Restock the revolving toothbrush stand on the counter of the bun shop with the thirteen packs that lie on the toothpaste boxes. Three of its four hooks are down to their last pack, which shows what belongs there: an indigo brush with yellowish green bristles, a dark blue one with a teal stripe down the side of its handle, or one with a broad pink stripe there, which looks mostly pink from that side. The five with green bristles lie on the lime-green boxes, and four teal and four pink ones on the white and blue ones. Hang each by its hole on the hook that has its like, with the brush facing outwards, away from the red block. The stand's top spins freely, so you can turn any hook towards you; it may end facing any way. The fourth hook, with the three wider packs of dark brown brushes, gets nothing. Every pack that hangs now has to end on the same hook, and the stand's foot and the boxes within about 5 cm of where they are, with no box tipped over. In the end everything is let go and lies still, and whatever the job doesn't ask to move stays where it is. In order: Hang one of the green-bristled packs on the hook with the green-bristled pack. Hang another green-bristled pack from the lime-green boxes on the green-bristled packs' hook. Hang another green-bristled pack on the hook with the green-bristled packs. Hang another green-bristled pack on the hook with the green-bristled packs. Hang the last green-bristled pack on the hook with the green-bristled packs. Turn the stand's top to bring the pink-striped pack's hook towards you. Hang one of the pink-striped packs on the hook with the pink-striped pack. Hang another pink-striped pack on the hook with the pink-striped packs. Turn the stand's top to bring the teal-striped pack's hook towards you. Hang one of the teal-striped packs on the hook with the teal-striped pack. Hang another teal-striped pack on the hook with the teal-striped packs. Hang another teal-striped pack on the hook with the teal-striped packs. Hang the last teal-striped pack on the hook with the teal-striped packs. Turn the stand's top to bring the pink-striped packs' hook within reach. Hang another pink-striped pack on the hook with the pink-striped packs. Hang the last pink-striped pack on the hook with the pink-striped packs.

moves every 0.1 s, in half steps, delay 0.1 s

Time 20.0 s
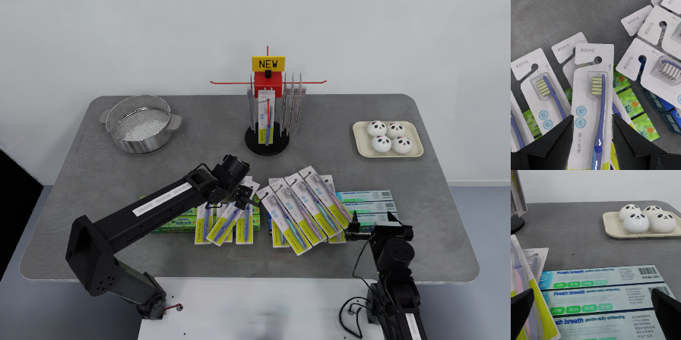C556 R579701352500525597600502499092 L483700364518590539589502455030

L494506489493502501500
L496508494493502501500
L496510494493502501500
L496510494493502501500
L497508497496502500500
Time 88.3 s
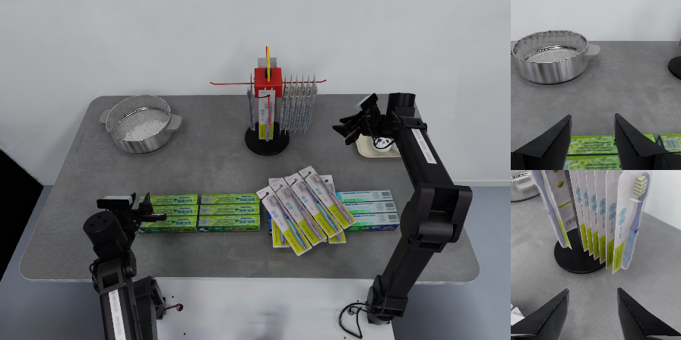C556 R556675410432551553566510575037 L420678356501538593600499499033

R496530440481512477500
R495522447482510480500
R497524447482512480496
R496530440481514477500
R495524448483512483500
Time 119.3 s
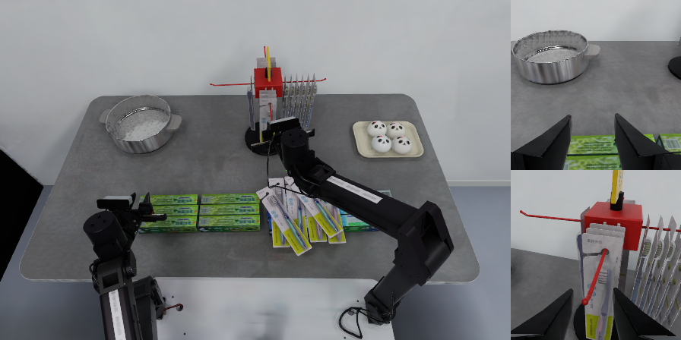C556 R508660401470519594595499530030 L420678356501538593600499499033

R493506517
R493506517
R493506517
R493508517
R495506513
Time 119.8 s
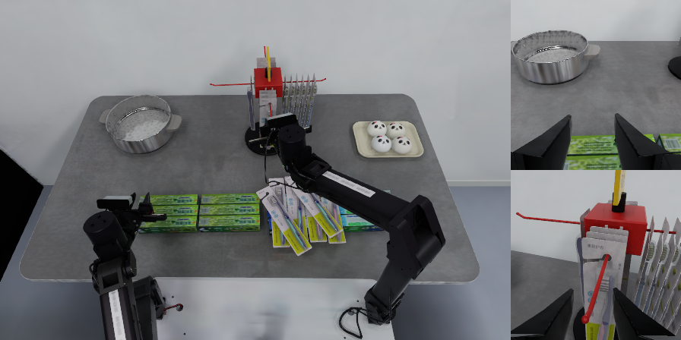C556 R507660405470519594595499530030 L420678356501538593600499499033

R497506507
R497504503
R497506503
R497506503
R499506504
hold
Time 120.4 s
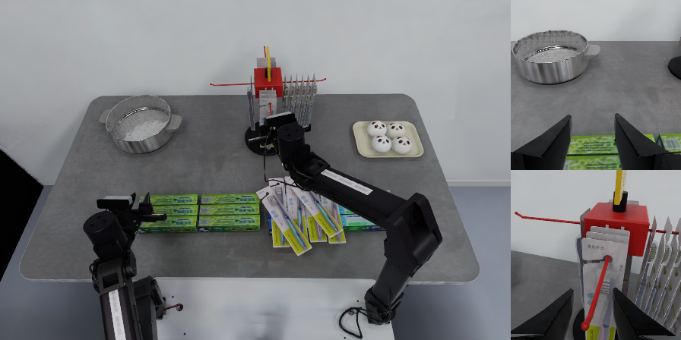C556 R506661406470519593595499531030 L420678356501538593600499499033

hold
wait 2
R513500501498496499491
R525500501498492499491
R547500506498484499492
R560498511498480499500
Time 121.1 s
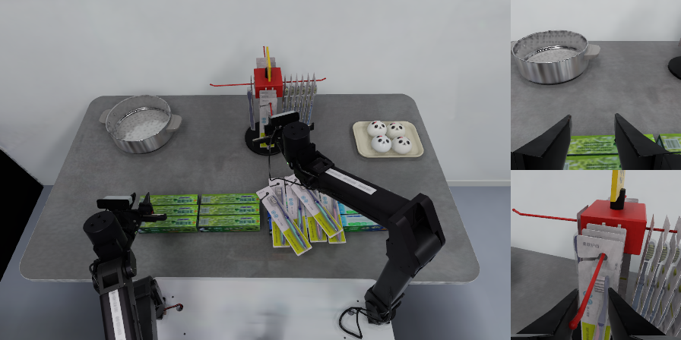C556 R509662407466520592594498535021 L420678356501538593600499499033

R564498517498478499500
R561500520498478499500
R553502523500476500500
R552502527500476500500
R547500534502476501500
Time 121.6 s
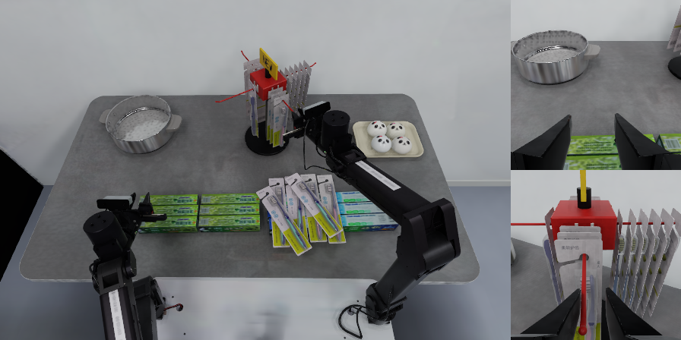C556 R526661413453521586587499549019 L420678356501538593600499499033

R543500539502476501500
R535500537502478501505
R529502535502480501505
R520502532502480501500
R518504531502482501500
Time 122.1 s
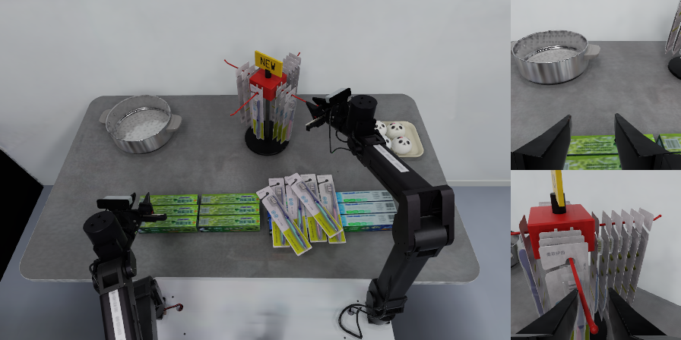C556 R536661423439518577579499562023 L420678356501538593600499499033

R512504529499484502500
R511504526499486502500
R509506525499488502500
R509506525499488502500
R507506525499488502505
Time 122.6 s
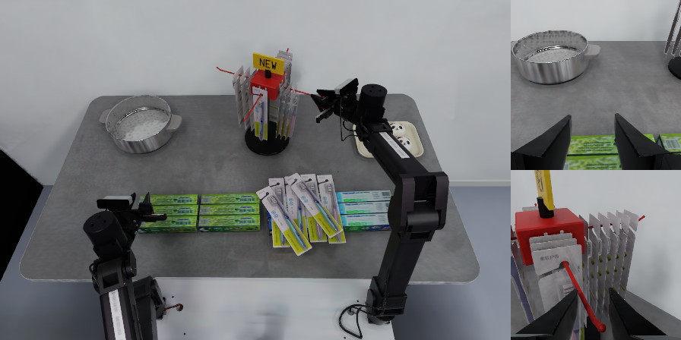C556 R540660431431515571571499570023 L420678356501538593600499499033

R506506522499488502505
R503506520499490502500
R503506520497490501500
R503506520497490501500
R503508519497490501500
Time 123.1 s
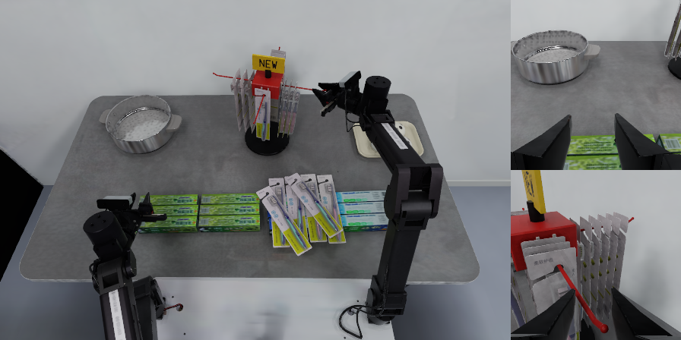C556 R541660437425513565565499576027 L420678356501538593600499499033

R503510519497492501500
R502508518497492501500
R500508515497490501500
R499510513497490501500
R500510506497494501500
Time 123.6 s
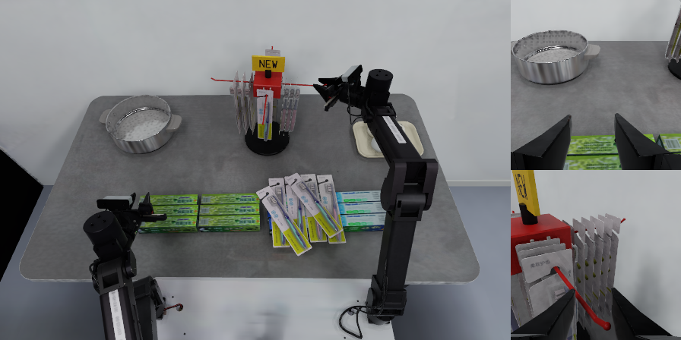C556 R542660442421512560560499580027 L420678356501538593600499499033

R499510508497494501500
R498506510497490501500
R500508511497490501500
R499512508497490501500
R500512506497494501500
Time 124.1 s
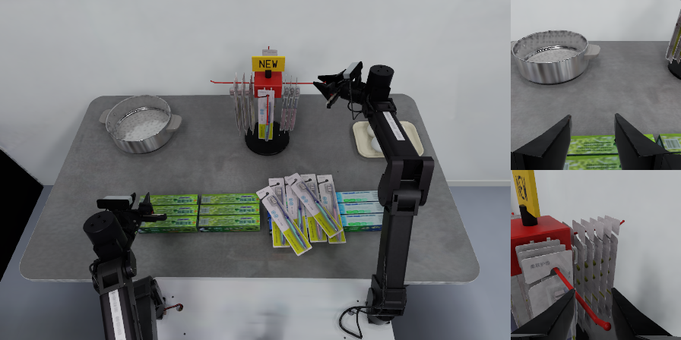C556 R542660444417511555555498584027 L420678356501538593600499499033

R499512502
R498510499
R498508499
R500508500
R498508499
R498508499
R500506500
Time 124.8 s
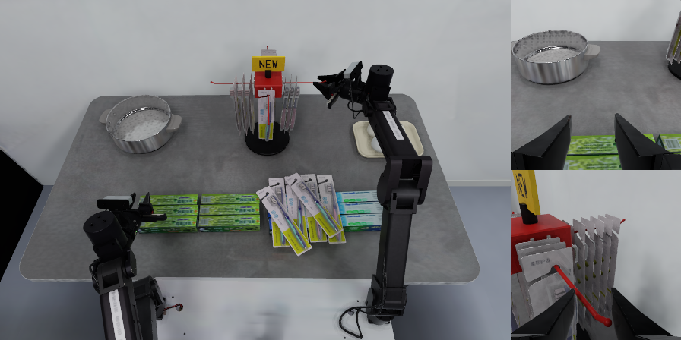C556 R542660444416510553553499585027 L420678356501538593600499499033

hold
hold
hold
hold
R526496484500500500510
R549492468500500500510
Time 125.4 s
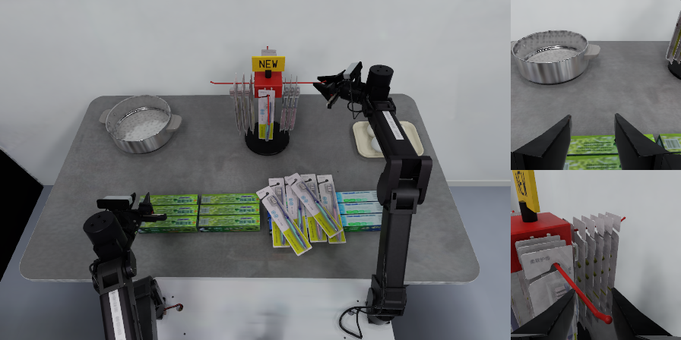C556 R542662444416511552553500585030 L420678356501538593600499499033

R563482461502500501505
R549480446502502494500
R529494432496504490500
R514500437494504489500
R498508441490506487500
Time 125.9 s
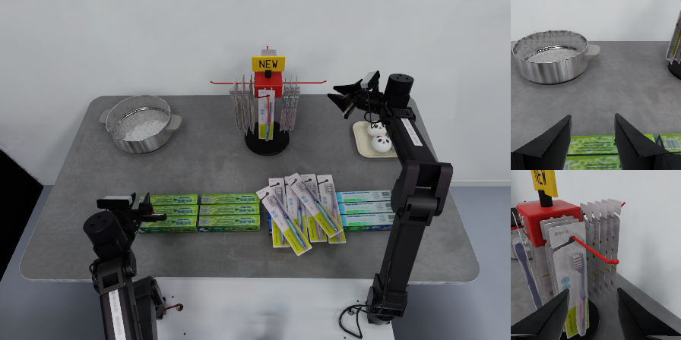C556 R553662432417516553554503584037 L420678356501538593600499499033

R482520441487510484500
R469522436486510481500
R477512456491506486500
R481512456491506486500
R478522446487510484500
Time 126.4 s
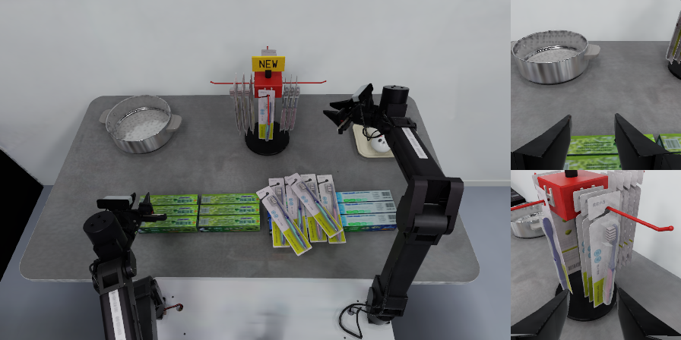C556 R549667419422531555559506580037 L420678356501538593600499499033

R468522435484510481500
R478510457491506486500
R483514457490508487500
R481520445487510484500
R470520434485510483500
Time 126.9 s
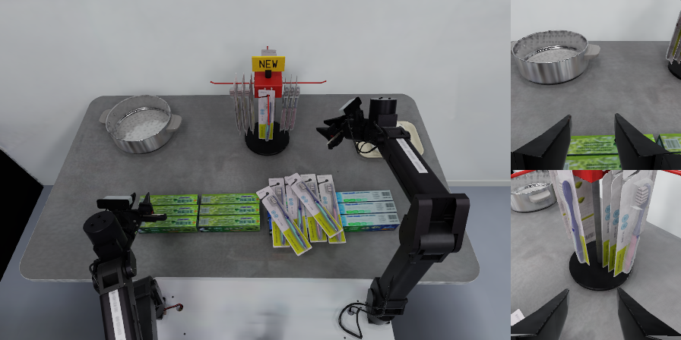C556 R543673406430547554564507576037 L420678356501538593600499499033

R481510456490508487500
R485514457488510487500
R480518447487512484500
R470520434485510483500
R483512457489508489500
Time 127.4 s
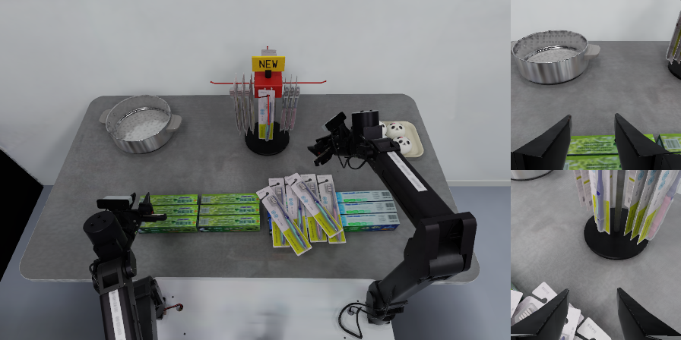C556 R536679393440562551569507572037 L420678356501538593600499499033

R485514457487510489500
R480518447486512486500
R473520433485512483500
R485512455490510487500
R487512458490510487495
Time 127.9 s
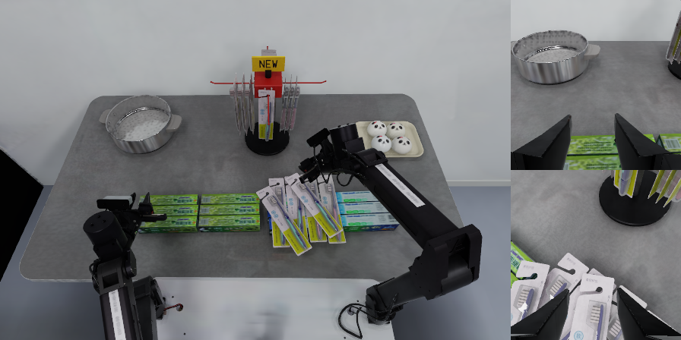C556 R530685380451574546574507567037 L420678356501538593600499499033

R482516448486512486495
R475520434484512485500
R485512455489510489500
R487512458490512487500
R481514450488512487500
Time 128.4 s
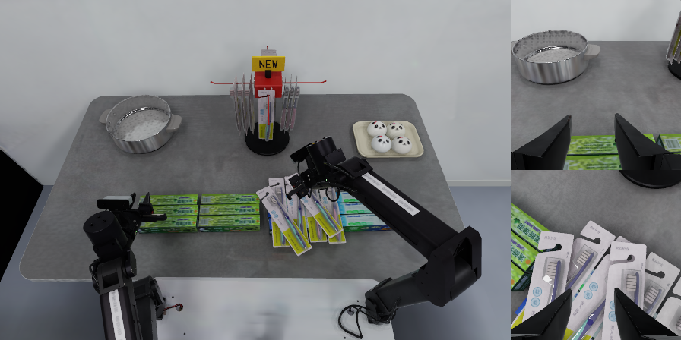C556 R525690368462584539578506562032 L420678356501538593600499499033

R476518441486512486500
R487514458490512487500
R490514472493510491500
R490516481496508494500
R491516484496508494500
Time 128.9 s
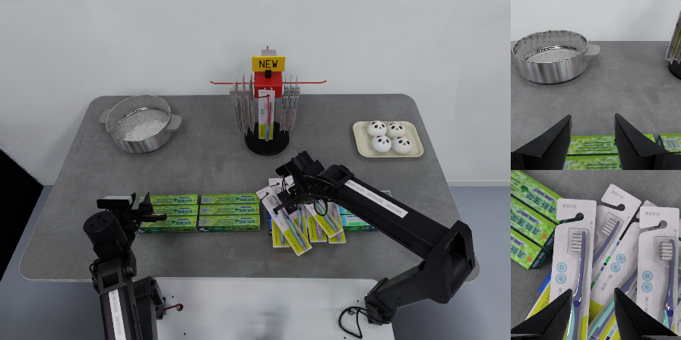C556 R520696357473591532582504557032 L420678356501538593600499499033

R494512489498506495500
R495508491500506496500
R494506493
R497506492499504497500
R496504494
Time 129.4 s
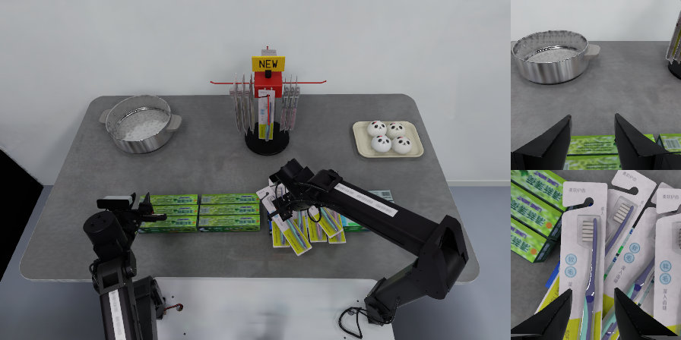C556 R518700354477593529583503555032 L420678356501538593600499499033

R496504494501504498500
R497502497
hold
R500494504
R500494504
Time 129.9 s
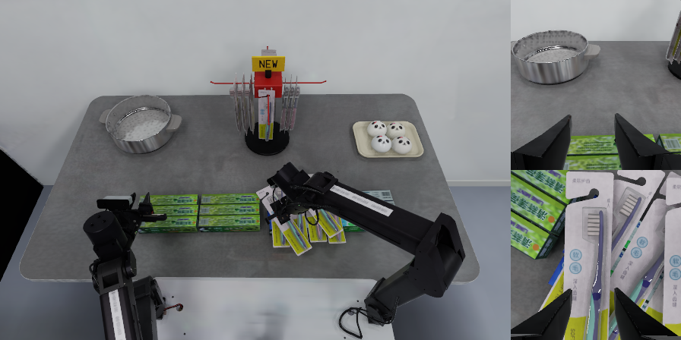C556 R517702352479594528584503554032 L420678356501538593600499499033

R500494504
R499494502
R500494500
hold
hold
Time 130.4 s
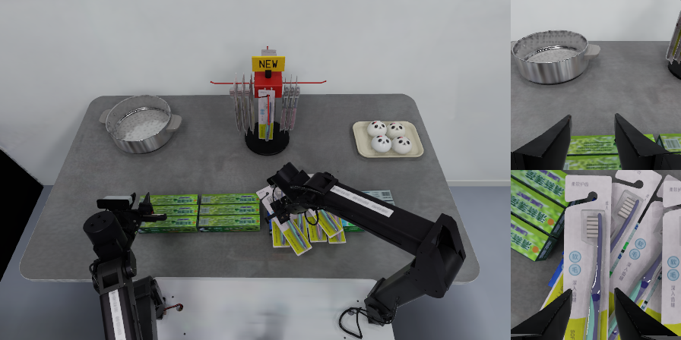C556 R517701352479593529584502554032 L420678356501538593600499499033

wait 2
R496516505499500497500
R492530510
R491538512
R494528509
R494520509
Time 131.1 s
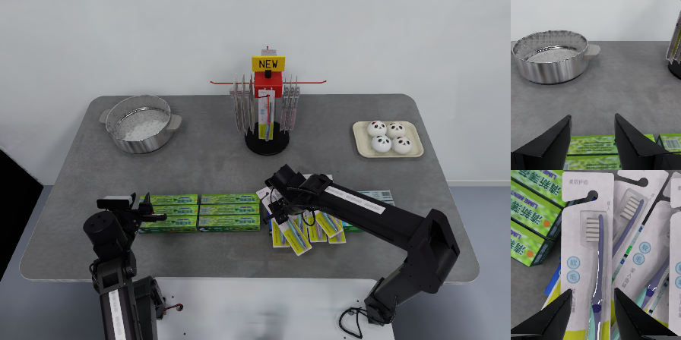C556 R516706354480594529585502553032 L420678356501538593600499499033

R497518507
R497520507
R498518506
R498518506
R498518506
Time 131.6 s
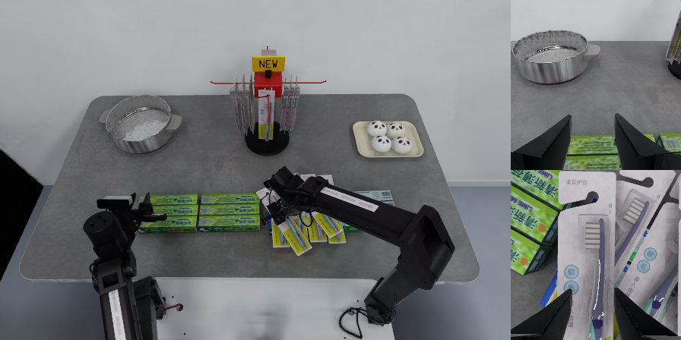C556 R515709355480593529585502553032 L420678356501538593600499499033

R498514506
R499508504
R499506502
R500504500498500499467
R502504501498500499467
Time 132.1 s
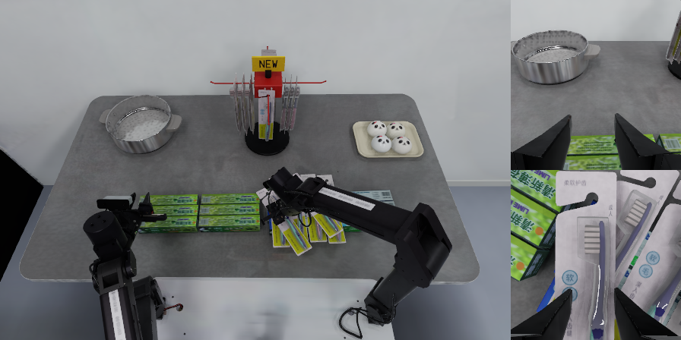C556 R515711356480593529585502553026 L420678356501538593600499499033

R503504499498500499480
R503504499498500499480
R501504498498500499480
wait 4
R499466504506502502490
R497432507512504503490
R493422519526510506490
R491434527535516510490
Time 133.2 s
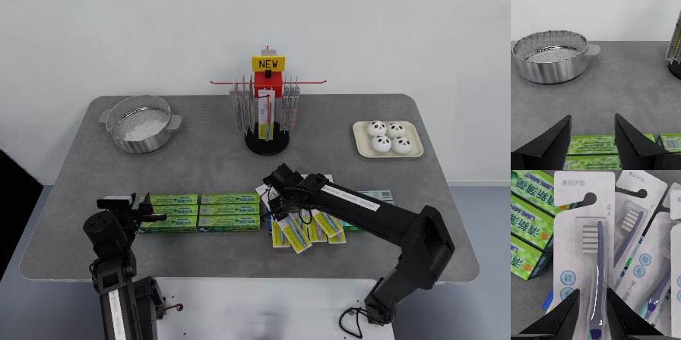C556 R514704357479592533586500552020 L420678356501538593600499499033

R491448529539518511490
R489446534542518513490
R486446535542520513490
R488446536542520513490
R489450534544520513490
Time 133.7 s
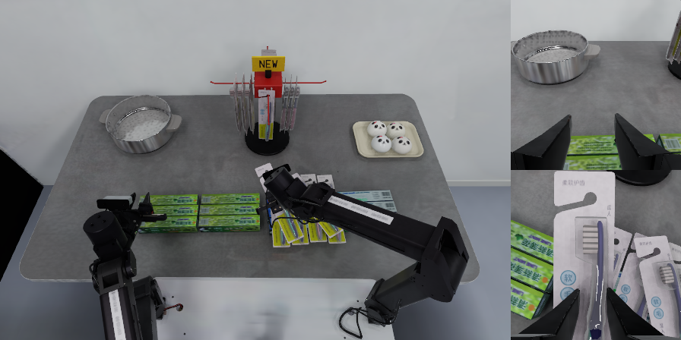C556 R512694362479577560591493541020 L420678356501538593600499499033

R489448534543520515490
R489450534543520515490
R489450532543520515490
R489452532543520515490
R489454532543518515490
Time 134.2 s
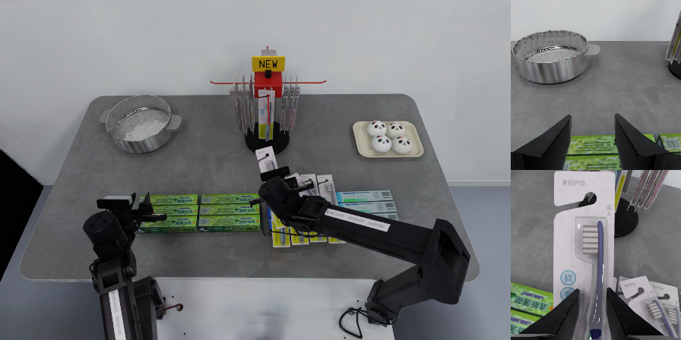C556 R510686369484553583596490525020 L420678356501538593600499499033

R490456530544518513490
R491456529543518515490
R491460529543518515490
R491462527543518515490
R494470526534514511490
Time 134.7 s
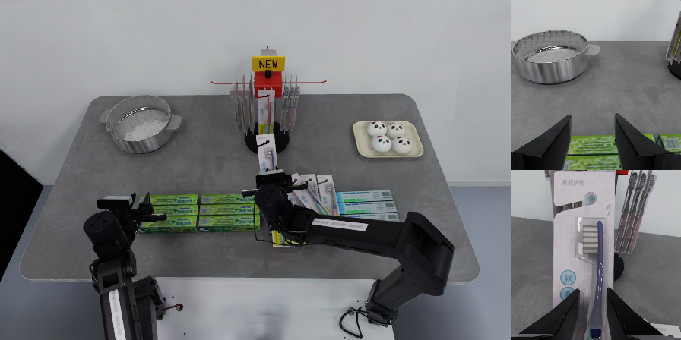C556 R507680376492523597599492510020 L420678356501538593600499499033

R497474523522510509490
R501480520514508508490
R502486518510506506490
R500488515510504506490
R500488515509504504490
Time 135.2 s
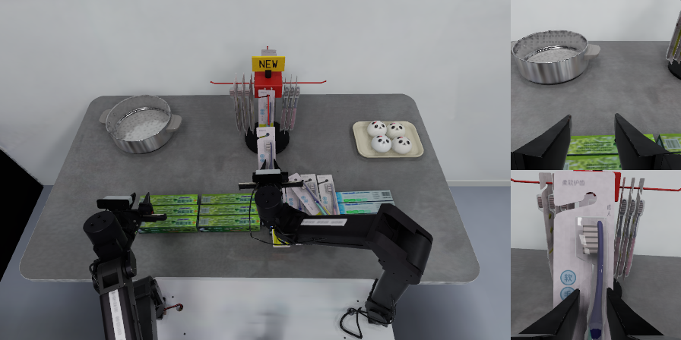C556 R506677381496509600600496504020 L420678356501538593600499499033

R500488515509504504490
R500490511507504505490
R500490506505502504490
R501492503
R502494501
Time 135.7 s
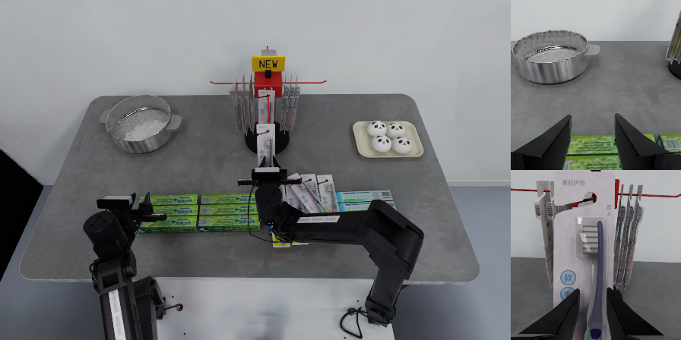C556 R506677383498505600600496502020 L420678356501538593600499499033

R502494501
R502494501
R500496500
R501496498
hold
hold
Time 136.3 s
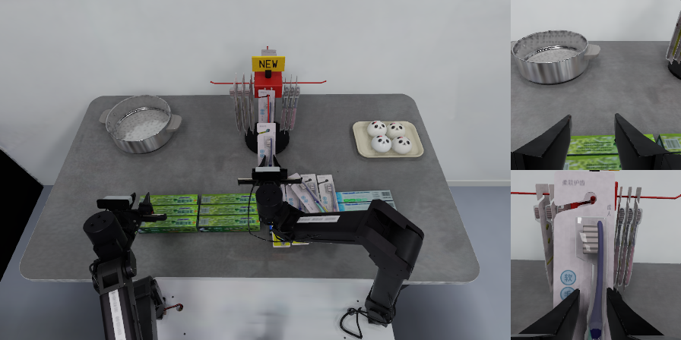C556 R506676383498505600600497502020 L420678356501538593600499499033

hold
R501500513
R503502529499498502490
R501504535
R498506532
R494512532
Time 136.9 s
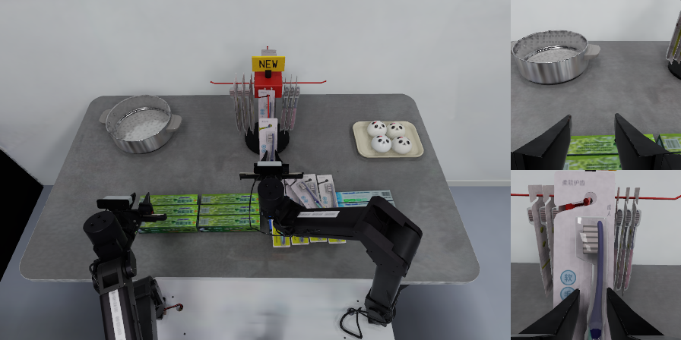C556 R507676388499504600600498501020 L420678356501538593600499499033

R497516535
R498512549
R496504559
R496502563
R496504563
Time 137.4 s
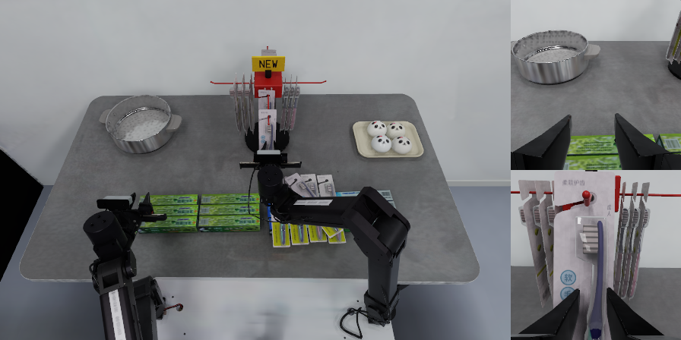C556 R507678399499504600600499501020 L420678356501538593600499499033

R496506563
R498506559
R498508538
R496510531512498498490
R496512533522498498490
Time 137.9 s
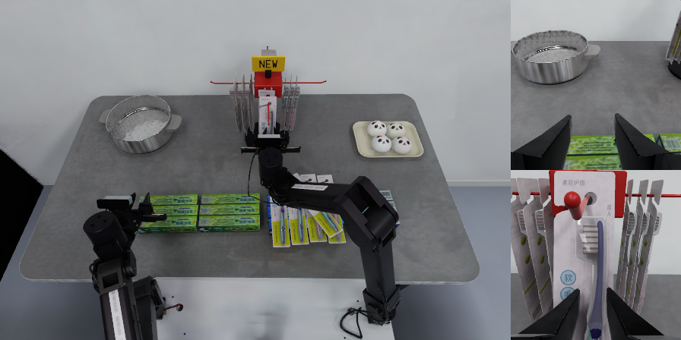C556 R507678412498503600600499502020 L420678356501538593600499499033

R497510533527498498490
R500502522518498498490
R500502517513498499490
R497502518513498499490
R499504519513498499490
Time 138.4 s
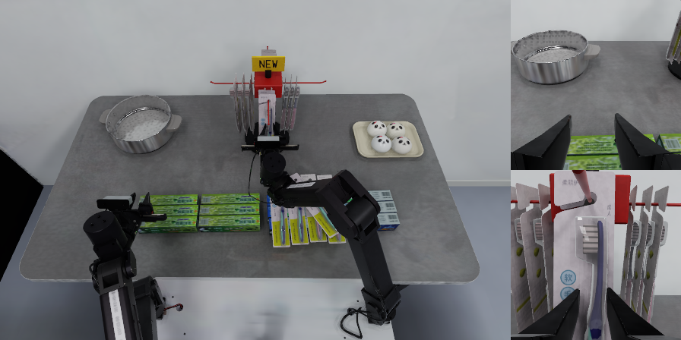C556 R506680417498488599600498502020 L420678356501538593600499499033

R498502516512498498490
R498500516513498501490
R498504516513498501490
R499506513509498499490
R499504508
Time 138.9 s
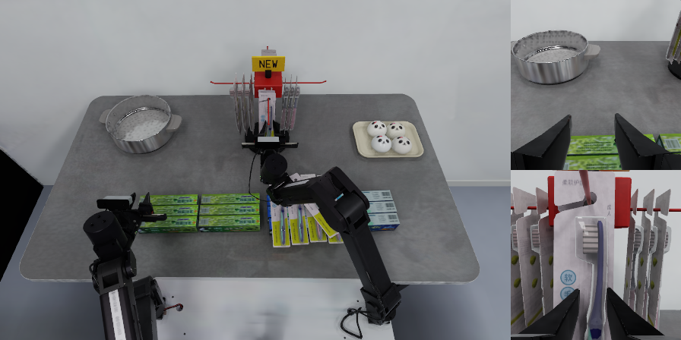C556 R506680421498479598600498502021 L420678356501538593600499499033

R497502503
R497504503
R497508503
R497508503
R499506502
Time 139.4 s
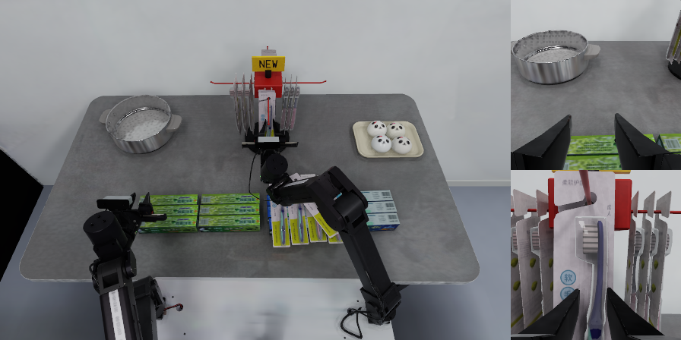C556 R506680422497477597600498502021 L420678356501538593600499499033

hold
hold
hold
R500502500501500498514
R500502500501500498509
R500502500500500500507
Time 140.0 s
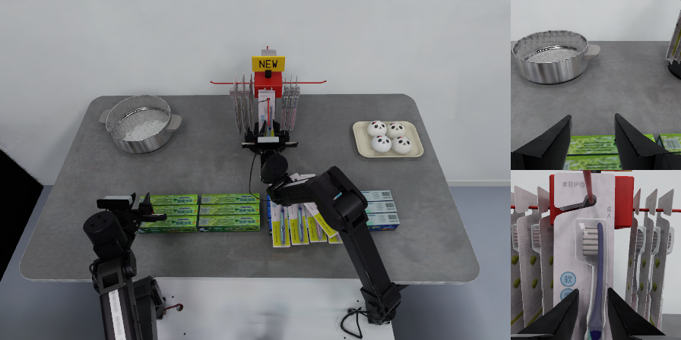C556 R506680422497477597600497503026 L420678356501538593600499499033

hold
hold
hold
R504502469496500499500
R507504440491498496500
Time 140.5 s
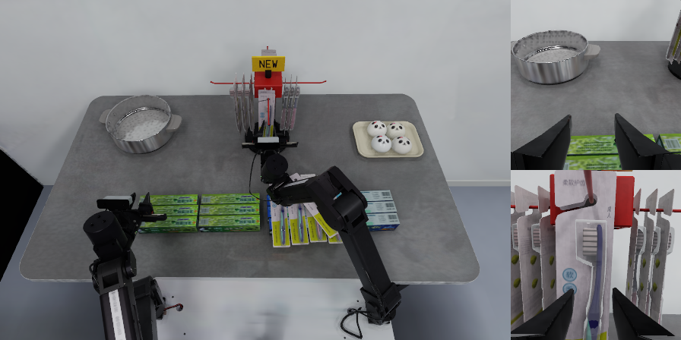C556 R506681421496478597600496503029 L420678356501538593600499499033

R504492441494498500500
R515492452486494499500
R528506457472492495500
R532508457464490494500
R530514458460488493500
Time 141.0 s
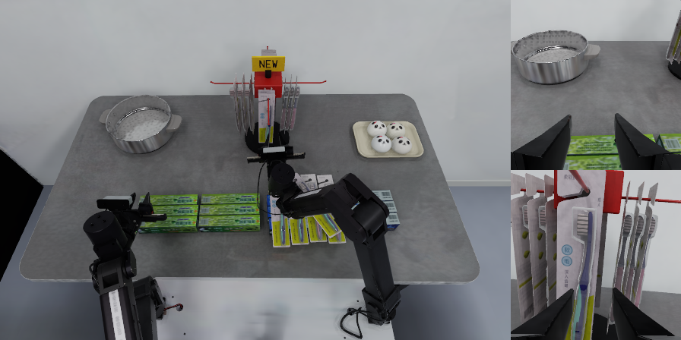C556 R510682408492493599599492508029 L420678356501538593600499499033

R530520456459488490500
R531522454461488491500
R531522454461488491500
R531520454461488491500
R532520452459488490500
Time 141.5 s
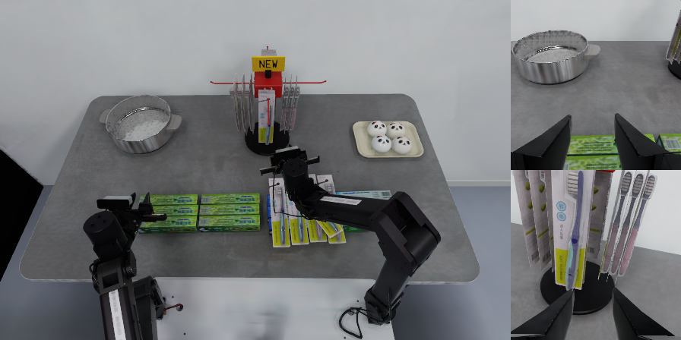C556 R518686398483525595597488521029 L420678356501538593600499499033

R533520451459488490500
R533518451461488491500
R533514451460488493500
R533514451460488493500
R533514449461488491500
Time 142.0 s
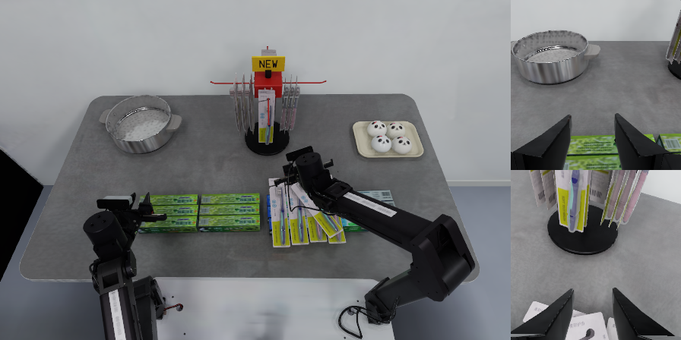C556 R526690387477556580593489534029 L420678356501538593600499499033

R532514448461488491500
R532512448461488489500
R533510449463488490500
R534510447463486490500
R531508450465488490500
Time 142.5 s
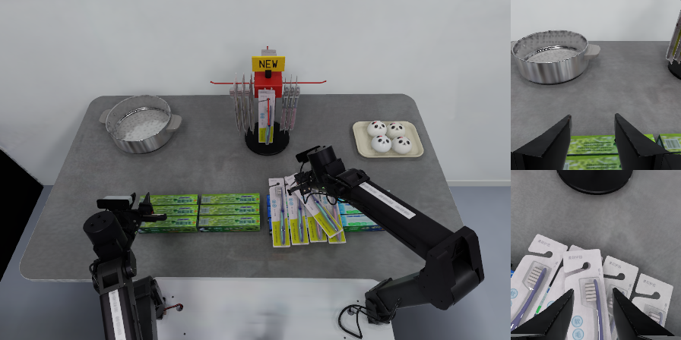C556 R534695374477582553589496546029 L420678356501538593600499499033

R526506457469488492500
R522506466474490494500
R513502479486494497500
R507504488492496499500
R503508493494496500500
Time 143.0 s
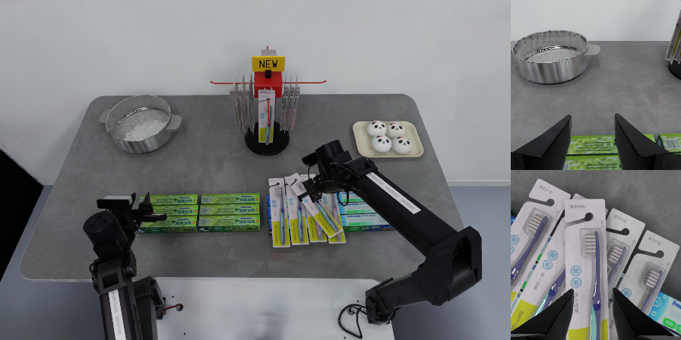C556 R539697367478591536586500551029 L420678356501538593600499499033

R505510493494498498500
R505508493494498498500
R505508493494498498500
R505508493494496500500
R504508495494496500500
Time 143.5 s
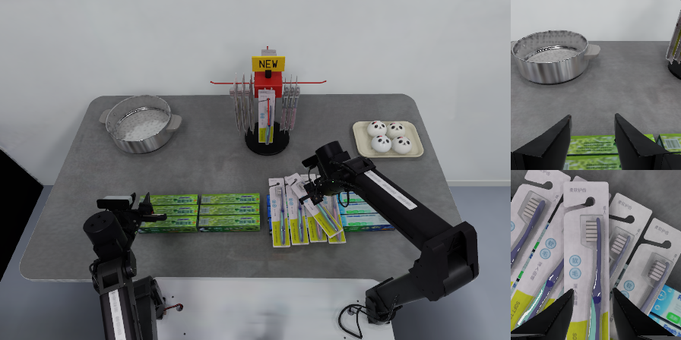C556 R540701366479593530585502553029 L420678356501538593600499499033

R501502496
hold
R497492501
R497494501
R497494501
R497494501
R499494502
hold
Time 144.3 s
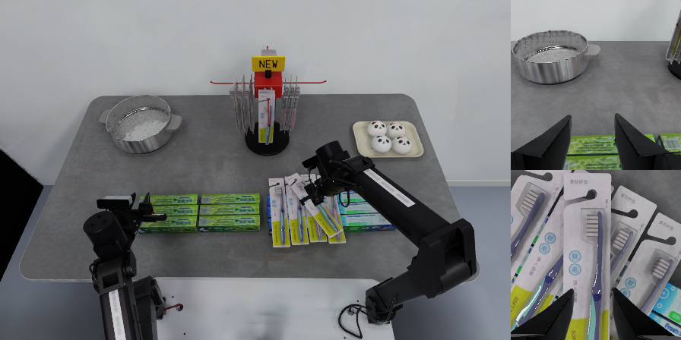C556 R540702365479594527584503554029 L420678356501538593600499499033

hold
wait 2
R496516505
R494530510
R493536512
R494526510
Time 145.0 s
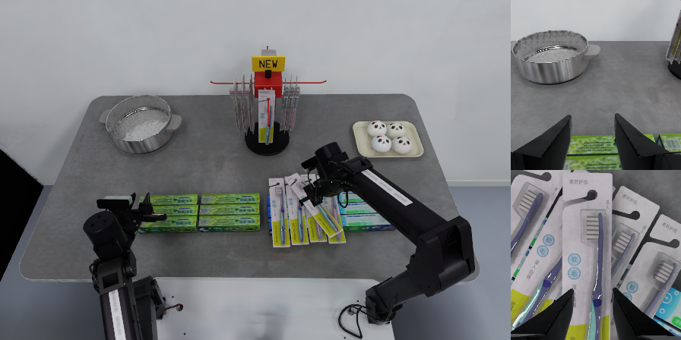C556 R540704366479594527584503554029 L420678356501538593600499499033

R494520509
R494518509
R495520507
R495518507
R496518505
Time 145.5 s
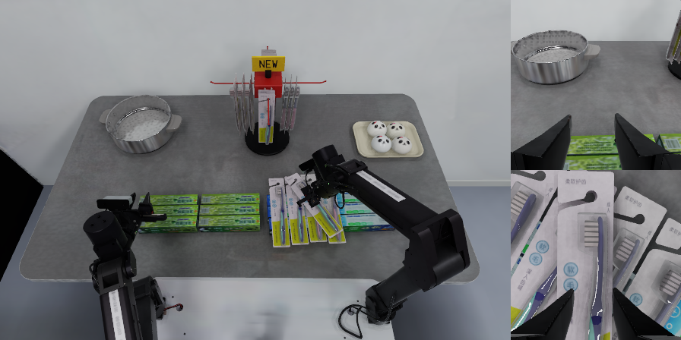C556 R539709368479594528584503554029 L420678356501538593600499499033

R495518507
R496514505
R497510503
R499506502
R500504500501500498470
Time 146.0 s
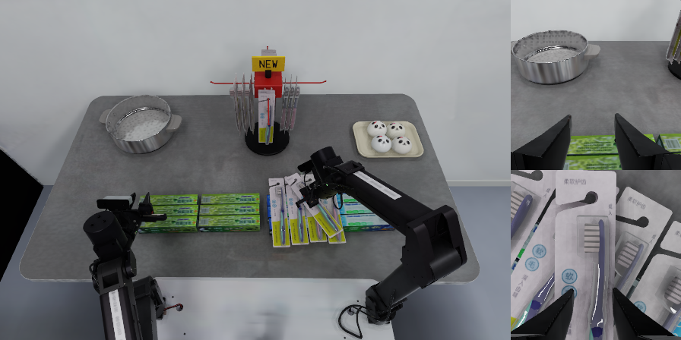C556 R538711369479594528584503554029 L420678356501538593600499499033

R500504500501500498470
R500504500501500498480
R502504501500500500480
R502504501500500500480
hold
